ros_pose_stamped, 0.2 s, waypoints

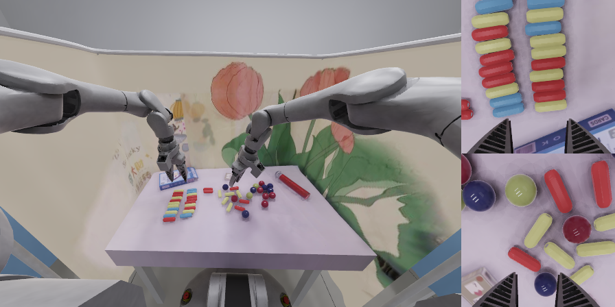R 474 19 75, 21 27 -94, -79 61 0, 43. L 453 306 104, 15 1 -99, -2 100 0, 60. Base. Camera -122 25 579, 88 2 -48, 3 -100 1
right_pose: {position: {x: 0.4741, y: 0.0194, z: 0.0746}, orientation: {x: -0.437, y: 0.882, z: 0.077, w: 0.158}}
right_gripper: {position: 0.0430}
left_pose: {position: {x: 0.4535, y: 0.3064, z: 0.1040}, orientation: {x: -0.010, y: 0.997, z: 0.002, w: 0.075}}
left_gripper: {position: 0.0596}
base: {forward: 0.0000, left: 0.0000, turn_left: 0.000}

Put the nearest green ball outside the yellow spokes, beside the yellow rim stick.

right_pose: {position: {x: 0.4693, y: 0.0046, z: 0.0777}, orientation: {x: -0.358, y: 0.918, z: 0.072, w: 0.155}}
left_pose: {position: {x: 0.4535, y: 0.3063, z: 0.1040}, orientation: {x: -0.010, y: 0.997, z: 0.001, w: 0.075}}
base: {forward: 0.0000, left: 0.0001, turn_left: 0.000}
